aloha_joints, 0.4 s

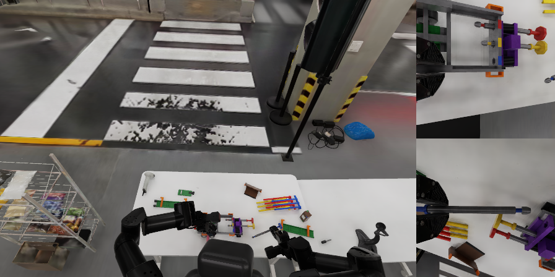R joints -86 -83 142 -124 18 34 -4, 377 -363 111, 68 11 -72, 66 32 68, 11. L joints -66 36 -97 -100 38 38 -26, 380 -9 87, -2 -51 -86, -100 4 0, 12. Camera -95 78 1398, 69 -4 -72, -2 -100 3
[-1.154, 0.626, -1.692, -1.743, 0.666, 0.655, -0.457, 0.12, -1.505, -1.446, 2.472, -2.158, 0.310, 0.598, -0.073, 0.11]

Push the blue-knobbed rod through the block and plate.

[-1.154, 0.626, -1.692, -1.743, 0.666, 0.655, -0.457, 0.00, -1.253, -1.312, 2.200, -2.242, -0.160, 0.869, -0.350, 0.00]
